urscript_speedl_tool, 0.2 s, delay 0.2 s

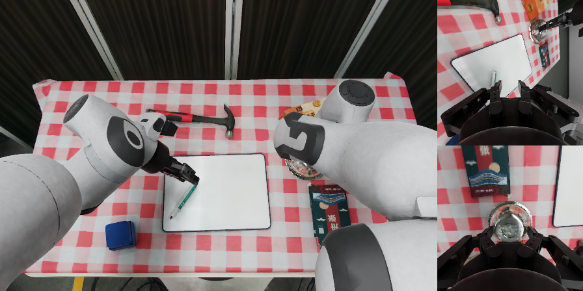R 259 847 337, -1 100 2, -100 -1 5, 81. L -88 772 241, 55 82 -15, 75 -56 -35, 40. Camera 897, -1 92 39, 100 1 0

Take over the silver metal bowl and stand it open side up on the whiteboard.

speedl(in_tool([0.066, 0.090, -0.171, -0.97, 0.03, -0.03]), a=5) # right
rq_move(64) # right
speedl(in_tool([0.026, 0.099, 0.000, -1.15, 0.33, -0.27]), a=5) # left
rq_move(134) # left
